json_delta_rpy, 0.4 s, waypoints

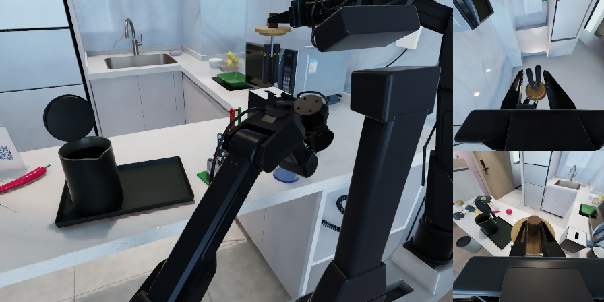R 399 -85 461, 84 51 -19, 52 -85 0, 22. L 358 -87 279, 98 1 21, -4 99 13, 40. Camera -278 333 533, 80 -34 -49, -39 -92 0

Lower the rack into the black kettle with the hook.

{"right": {"position": {"x": 23.7, "y": -97.2, "z": -20.0}, "rotation": {"roll": 0.0, "pitch": -0.5, "yaw": -6.9}, "grip": 0.00}, "left": {"position": {"x": 21.7, "y": 12.5, "z": -10.0}, "rotation": {"roll": 35.0, "pitch": -1.9, "yaw": 0.7}}}
